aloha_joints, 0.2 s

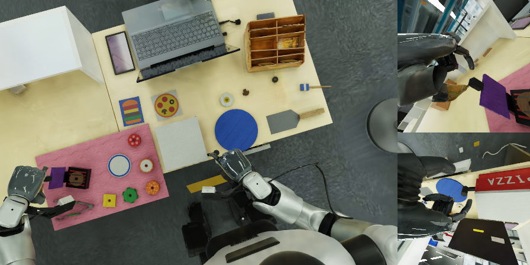R joints -5 0 44 -96 74 15 29, 279 -5 97, 18 30 -94, 94 22 25, 69, tips 23 95 133, 19 170 137, 2 107 74, -20 110 78, -39 109 74. L joints -71 64 -85 -56 -37 9 -33, 441 553 185, 16 31 -94, -89 46 0, 43, tips 55 -107 118, 61 -156 130, 28 -105 68, 7 -114 72, -12 -119 68. Camera 348 44 1263, 6 -2 -100, -34 -94 0
[-1.246, 1.120, -1.479, -0.971, -0.647, 0.158, -0.578, 0.45, 0.055, -0.107, 0.118, 0.061, -0.156, 0.130, 0.028, -0.105, 0.068, 0.007, -0.114, 0.072, -0.012, -0.119, 0.068, -0.088, 0.006, 0.760, -1.680, 1.298, 0.254, 0.511, 0.75, 0.023, 0.095, 0.133, 0.019, 0.170, 0.137, 0.002, 0.107, 0.074, -0.020, 0.110, 0.078, -0.039, 0.109, 0.074]

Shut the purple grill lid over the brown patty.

[-1.164, 1.081, -1.380, -0.916, -0.693, 0.173, -0.593, 0.43, 0.055, -0.107, 0.118, 0.061, -0.156, 0.130, 0.028, -0.105, 0.068, 0.007, -0.114, 0.072, -0.012, -0.119, 0.068, -0.088, 0.006, 0.760, -1.680, 1.298, 0.254, 0.511, 0.79, 0.023, 0.095, 0.132, 0.019, 0.170, 0.137, 0.002, 0.107, 0.074, -0.020, 0.110, 0.078, -0.039, 0.109, 0.074]
